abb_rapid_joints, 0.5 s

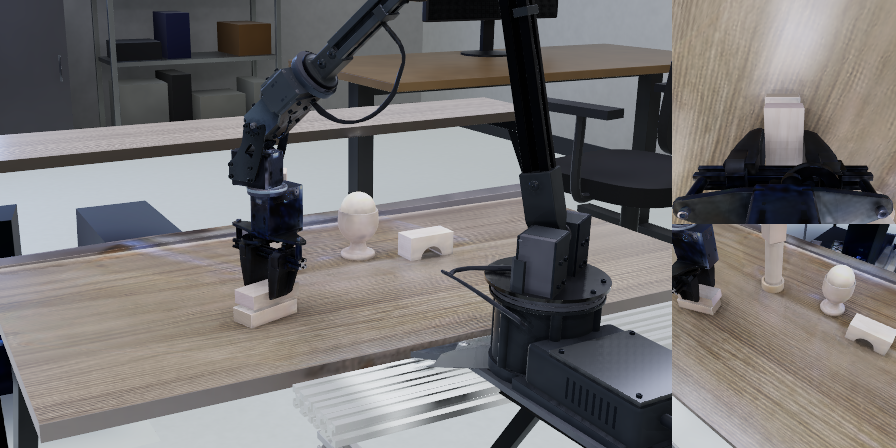R joints 30 13 30 1 48 101, 246 146 36, 1 0 -100, 96 30 1, 29. Camera -542 491 345, 85 -45 -28, -47 -88 0
MoveAbsJ [29.8,12.5,30.1,0.6,48.5,101.4], vmax, fine, tool0;
g_MoveTo 28.6;

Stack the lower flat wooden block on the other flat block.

MoveAbsJ [30.5,13.0,29.4,1.2,49.2,102.0], vmax, fine, tool0;
g_MoveTo 18.0;
